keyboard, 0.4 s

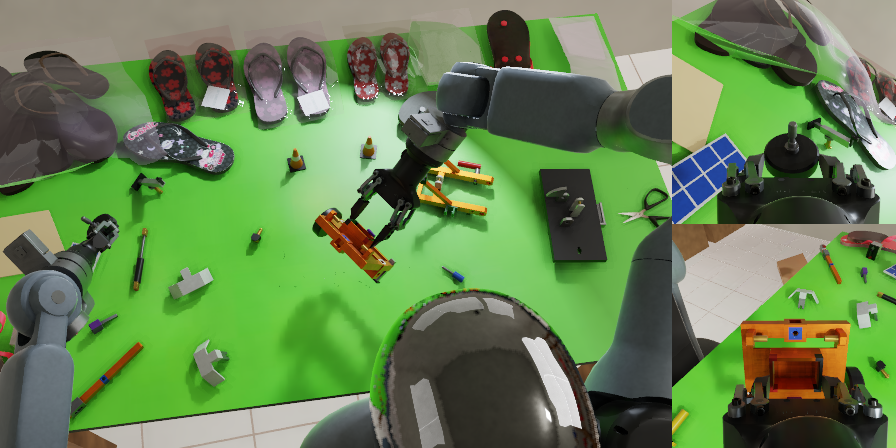R 44 1042 494, -53 71 -46, -65 0 76, 54. L -423 1103 528, -5 70 71, 78 -42 46, 60. Camera 1206, 0 90 44, 100 0 0

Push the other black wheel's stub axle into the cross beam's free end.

R> x41 L> d42 r11 s19 e5 l6 x41
